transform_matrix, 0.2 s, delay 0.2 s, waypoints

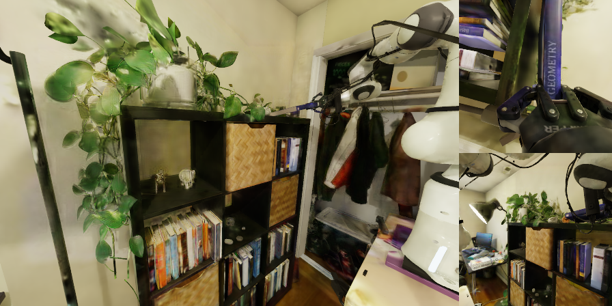R 591 -382 76, 92 32 -22, 16 19 97, 29. Camera 66 683 -46, 77 -61 -19, -61 -79 2
matrix: -0.349 0.163 0.923 0.591 0.929 0.189 0.318 -0.382 -0.123 0.968 -0.217 0.076; gripper: 0.029

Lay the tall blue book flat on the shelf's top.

matrix: -0.366 0.087 0.927 0.580 0.928 0.102 0.357 -0.376 -0.063 0.991 -0.118 0.040; gripper: 0.000
